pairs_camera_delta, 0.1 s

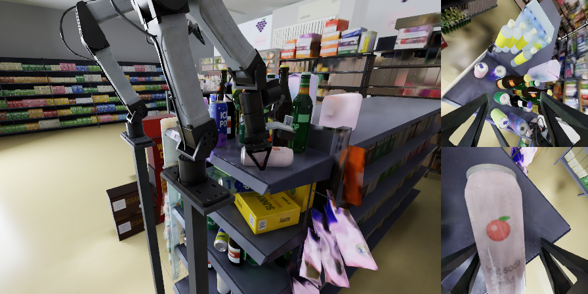R 120 34 581, 23 92 32, -15 36 -92, 90. L -108 -428 854, 62 47 63, 78 -40 -48, 82. Camera 482, 0 -94 -34

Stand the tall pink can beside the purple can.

R: position x=+12 y=-8 z=+12 rotation rx=+4.6 ry=-8.2 rz=+9.6 grip=+1 | L: rotation rx=+0.1 ry=+0.0 rz=+0.1
